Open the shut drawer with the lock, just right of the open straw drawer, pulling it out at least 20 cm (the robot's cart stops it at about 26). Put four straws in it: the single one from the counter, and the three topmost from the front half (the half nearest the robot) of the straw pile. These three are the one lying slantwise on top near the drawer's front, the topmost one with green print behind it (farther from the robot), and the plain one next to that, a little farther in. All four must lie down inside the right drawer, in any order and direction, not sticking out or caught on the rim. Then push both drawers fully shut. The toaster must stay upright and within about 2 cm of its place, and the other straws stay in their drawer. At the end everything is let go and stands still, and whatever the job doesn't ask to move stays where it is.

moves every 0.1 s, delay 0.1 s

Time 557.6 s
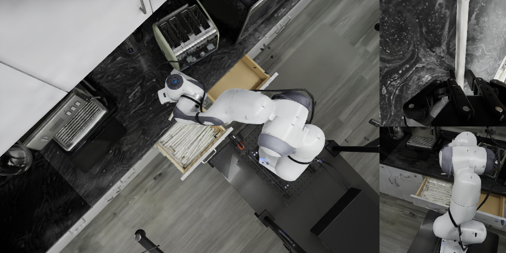C585 R486809312501600497587498450027e576680267

R499500504503499500500
R500501503
hold
hold
hold
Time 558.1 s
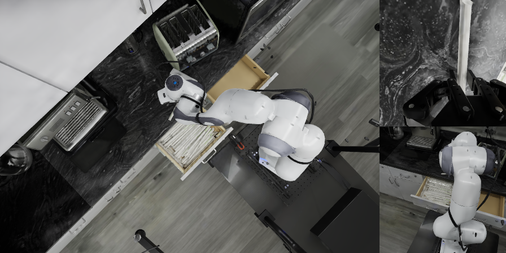C585 R486809313500600500587499451027e575680267

hold
hold
hold
R501500499500500500473
R501500500500500500473
R501500500500500500476
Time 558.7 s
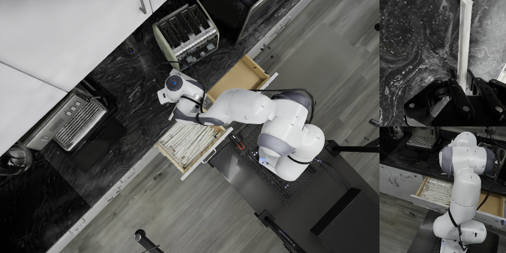C585 R486809313500600500587500451019e575680267

R501500500500500500486
R501500500500500500495
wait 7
R502492499
R503484498
R507474494
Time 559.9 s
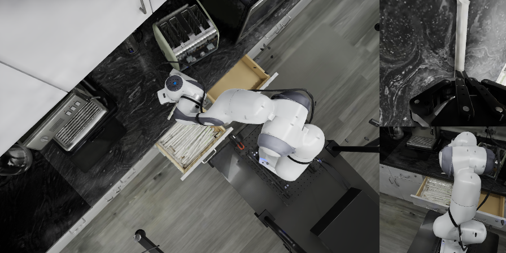C585 R486809313500600500587500451004e576680267

R512465489
R517462485
R521463483
R519472486
R515482489
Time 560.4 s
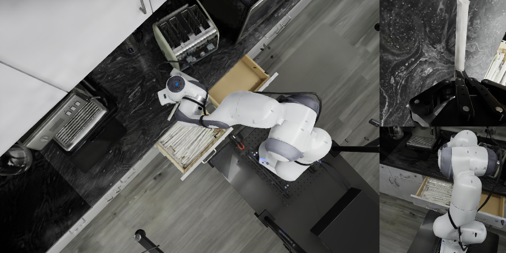C585 R487800311499600502587502451004e580676264

R511490492
R509494494
R507495495497501498496
R506495495
R504494495
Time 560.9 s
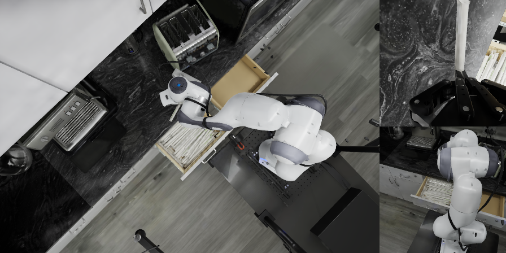C585 R490798310500600502587501451004e583674262

R501494496
R500496497
R499498499
hold
hold
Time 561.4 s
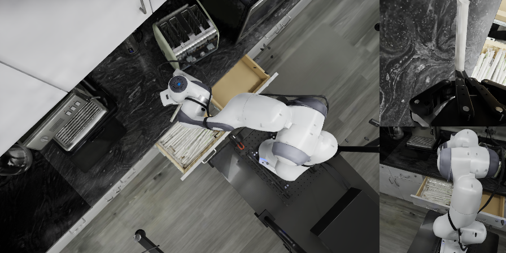C585 R491796309501600500587499450004e584673261

R499502501
R499502501
R499502501
R499502501
R499502501
R499502501
R499502500
R510500504
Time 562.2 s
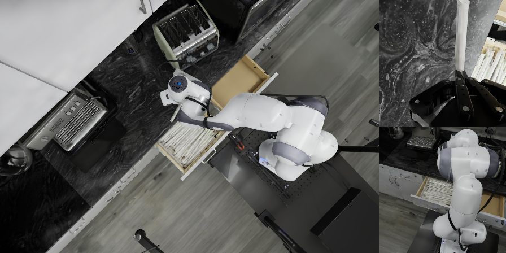C585 R491796309501600500587499451004e584673261

R522499508500501501496
R536497512501503501496
R546494514501504501496
R549491514502504501496
R550489513502504502496
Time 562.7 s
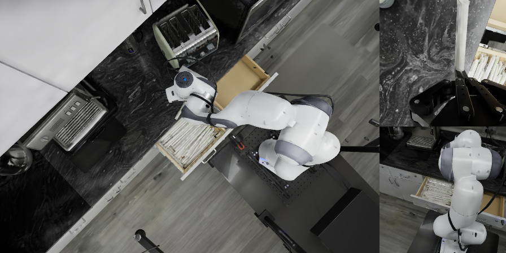C585 R499797312502600498586497449004e587672261

R550489512502504503496
R551490512503504503496
R551492514503504503496
R551494514503504503496
R551495514502504503496
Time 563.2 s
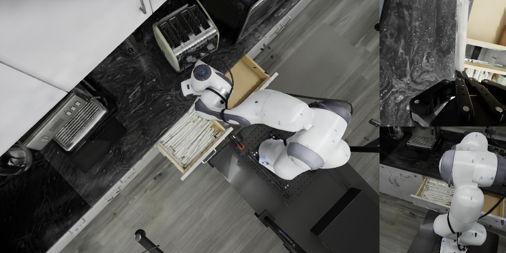C585 R517795318503600498583496445004e596668257

R550497515503504504496
R549498516504504504496
R548499517504504505496
R548501517504503505496
R547502518505503505496
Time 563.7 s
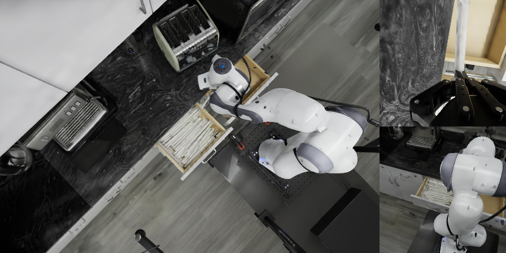C585 R535796325501600498580498440004e604666254

R546503518505504505496
R545504518505504505496
R545505518505503505496
R545506519505503504496
R544509519505503504496
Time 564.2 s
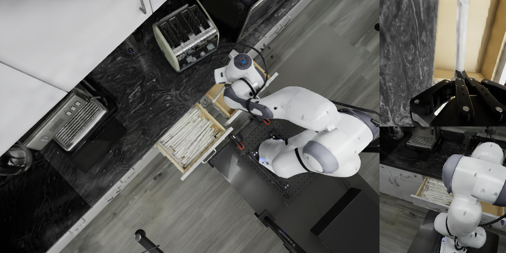C585 R552799332498600501577502437004e609665253

R542512519505504504496
R541514519505504504496
R532524516505504505496
R523534514505504505496
R516542513504504504496
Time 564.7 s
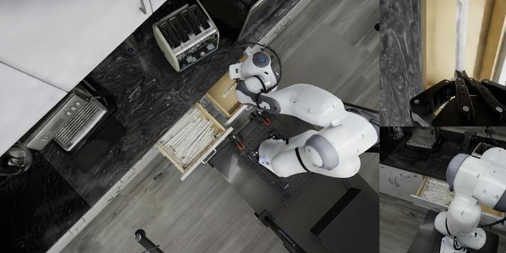C585 R567804339494600505574508433004e611666255

R509549511504504503496
R503552510504504502496
R500548509504503501496
R497549508503501500496
R495549509
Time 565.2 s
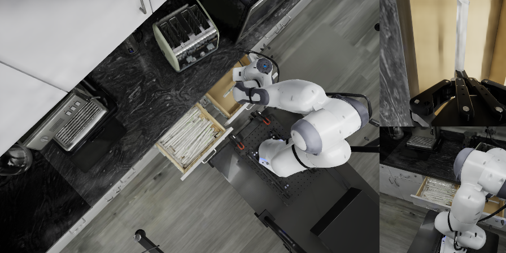C585 R570820341490599508569513429004e603669266

R495539511
R496538513
R496534514
R496532513
R497528512
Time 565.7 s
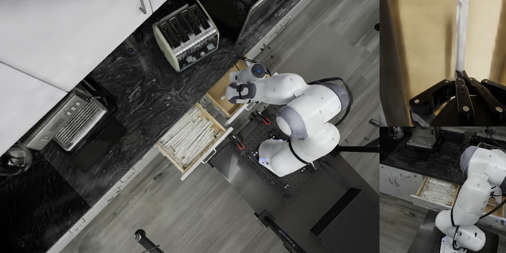C585 R569834341490599507570512429004e595676278

R497524511
R497519511
R497515510
R497513510
R497512509503500500496
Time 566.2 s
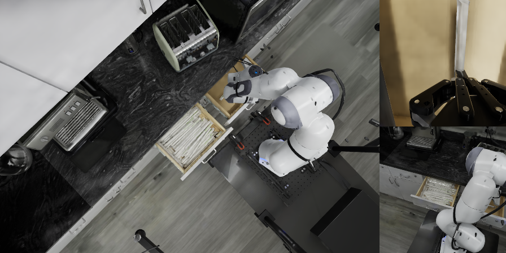C585 R568842342490599507570512429004e593681287

R498511509503500500496
R498511508
R498509508
R499506508
R499503508
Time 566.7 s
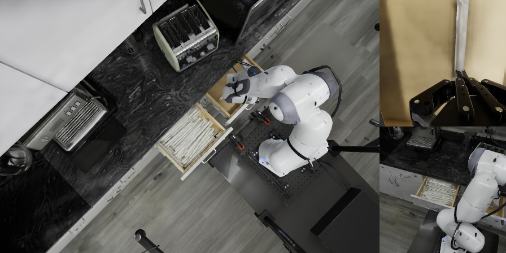C585 R568845342490599507570512429004e593684290

R499501508
R499500507
R499500507
R499501505
R500501503
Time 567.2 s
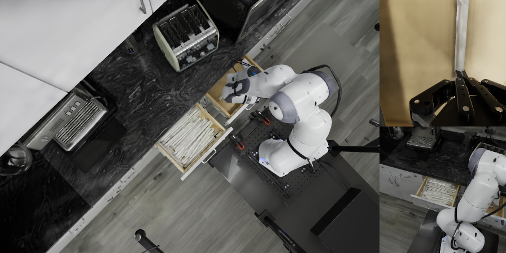C585 R567846344490599509570513429004e592685291

R500501502
hold
hold
hold
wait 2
R500499499500500500517
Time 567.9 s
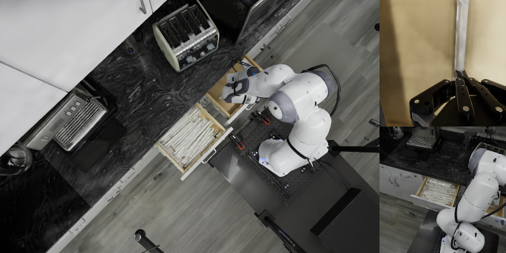C585 R567846345490599510570514430004e592685291

R500499499500500500517
R500499499500500500516
R500499499500500500507
hold
hold
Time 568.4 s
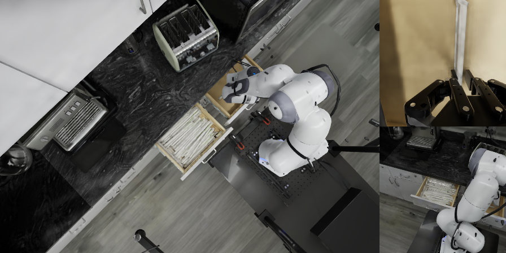C585 R567846345490599510570514430021e592685291

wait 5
R502487498
R503474497499500499500
R505452493
R506434488497499498500
R499422475496499498500
R493418463496500498500
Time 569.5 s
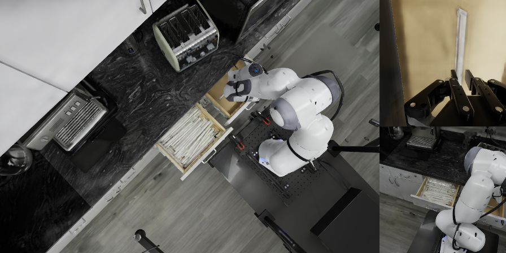C585 R569837346491599510571513431021e593679283

R494439463496501499500
R491456456496502499500
R489470454496502498500
R486477453496501497500
R490484464497501497500
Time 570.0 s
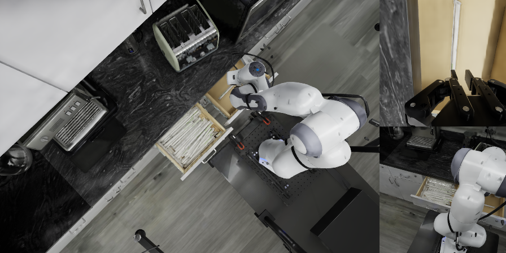C585 R563817336492599508572511432021e603668263

R487488464497502497500
R484492462498502497500
R479494456498502497500
R483495464498501497500
R483496463498501497500
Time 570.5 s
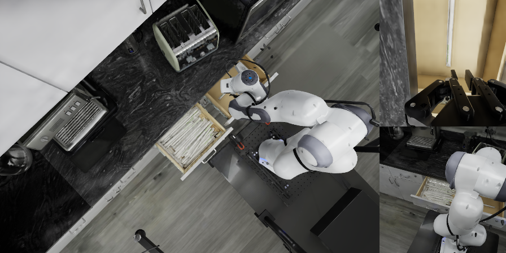C585 R555814324494600506573509432021e606666256

R483496463498501497500
R480497459498502497500
R485497466498502497500
R484497465498502497500
R483496464499502497500
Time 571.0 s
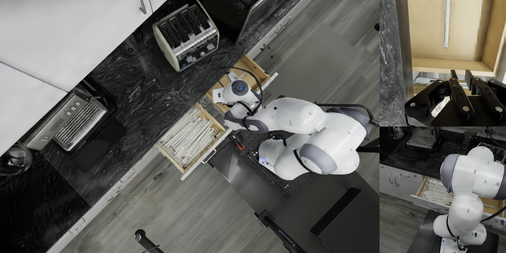C585 R546814312494600504574507433021e605666253

R479497460499501497500
R485497467499501497500
R485497466499501496500
R484497466499502496500
R480497462499502496500
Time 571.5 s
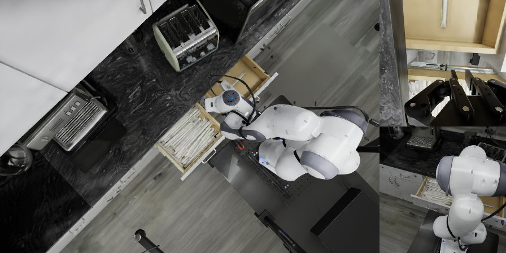C585 R538815300495600502574505433021e604666251

R484496470499502497500
R482496469499502497500
R480496469499502496500
R475497464498502496500
R480497471498502496500
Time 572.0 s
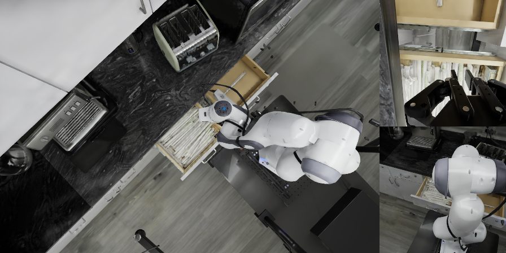C585 R530814289497600501575503434021e603666249

R478499469498502496500
R477502468498503496500
R473503463498503496500
R478504470498503496500
R477507469498503496500
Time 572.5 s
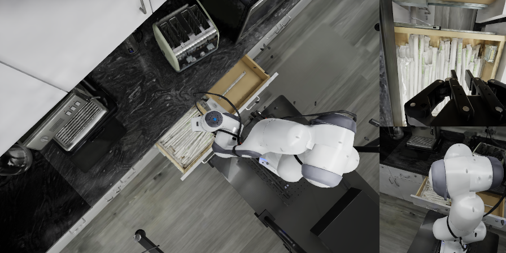C585 R522813277498600501576502435021e600666247

R477509468498503496500
R473511464498503496500
R479510471498503496500
R480517473498503495500
R483522477498503495500
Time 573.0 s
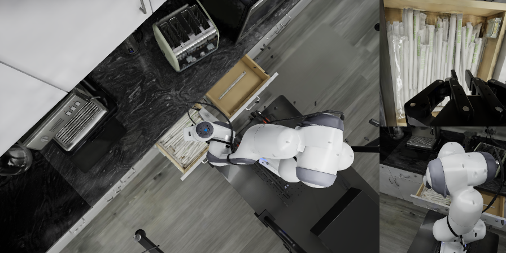C585 R513815265498600499576501435021e594668247

R484525478498503495500
R485525480499502495500
R487520485500502496500
R490519491500502497500
R492517495
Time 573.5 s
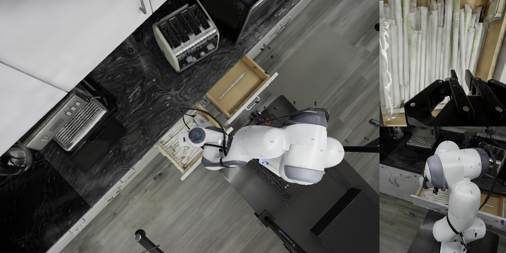C585 R509821258502600496576496435021e586671249

R494517498
R494516499
R495515498
R495515498
R495515499
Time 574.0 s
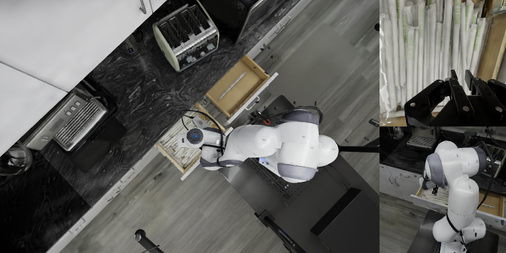C585 R508826256503600495576494435021e582673250

R495513499
R496510501
R496507501
R496505502
R496504502
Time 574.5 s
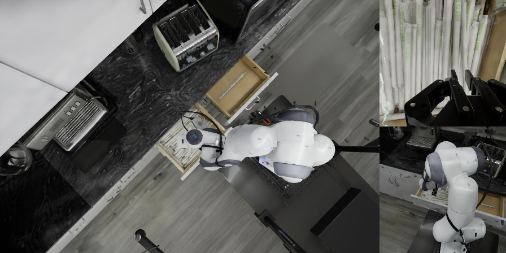C585 R508828255503600494576494435021e579674251

R497504502
R498504502
R499504502
R499503502
R499501502
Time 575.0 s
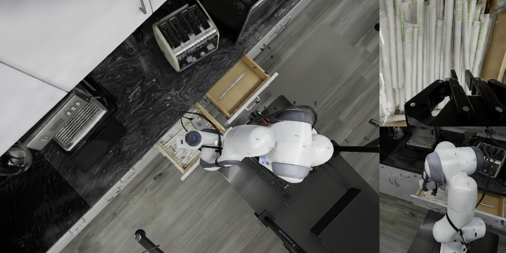C585 R507829256503600496575495434021e578674251

hold
hold
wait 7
R502508499500499500500
R502515499
R502516499
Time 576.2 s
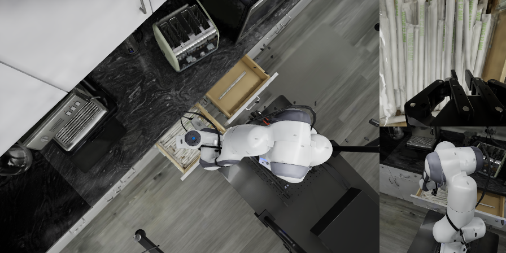C585 R507830256503600497575495434021e577675251

R503520499
R502520500
R502519500
R501515500
R500513500
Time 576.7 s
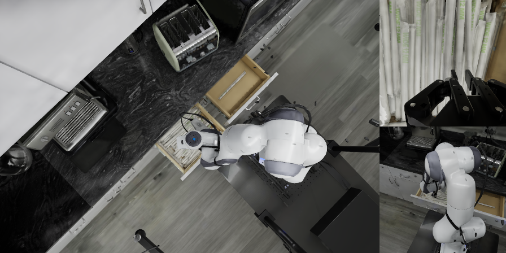C585 R508835256503600496576495435021e573677253

R499512500
R498510500
R498511500
R498512501
R498510501
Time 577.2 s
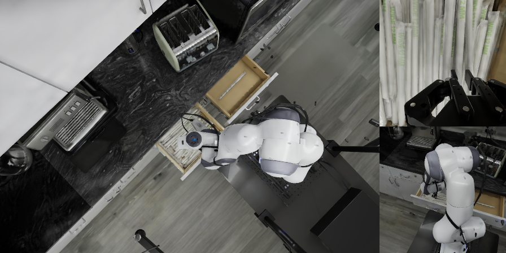C585 R508838255503600496576495435021e571679253

R498508501
R498506501
R498504501
R498503501
R499502500
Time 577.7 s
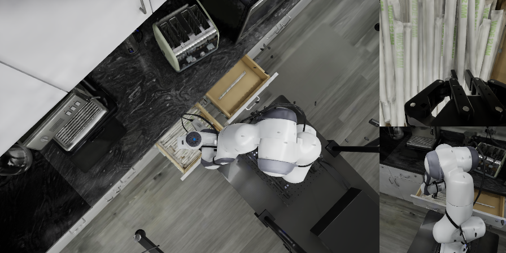C585 R508840256503600496575495434021e569680254

hold
hold
hold
hold
hold
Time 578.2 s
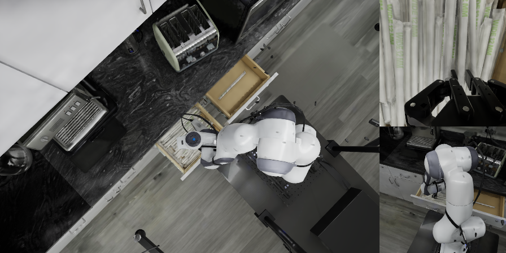C585 R508841256504600496575495434021e569681254

R500500500500499500479
R500500500500499500479
R500500500500499500482
R502500500500500499491
hold
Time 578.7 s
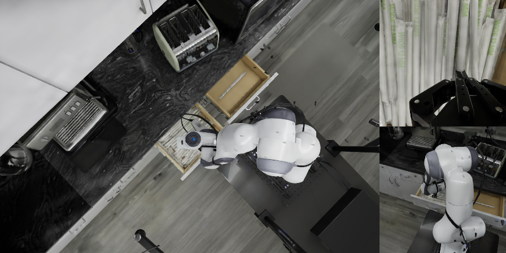C585 R507841256503600497575495434004e569681254

hold
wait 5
R502496500
R502492500
R503488500
R503484500
